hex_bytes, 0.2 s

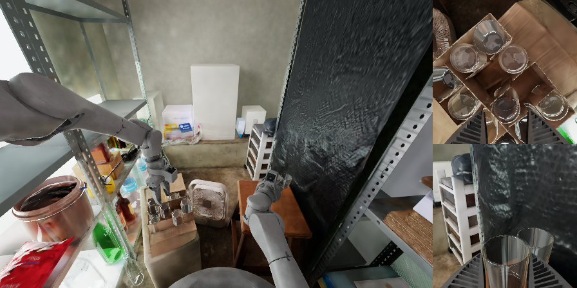R 299 563 603, 51 35 79, 84 0 -54, 54. L -255 616 532, 0 100 0, -37 0 -93, 51. Base. Camera 621, 0 50 86, 100 0 0

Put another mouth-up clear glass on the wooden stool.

7F47FE805800800800A558027FC8327FF8077FE905800800800
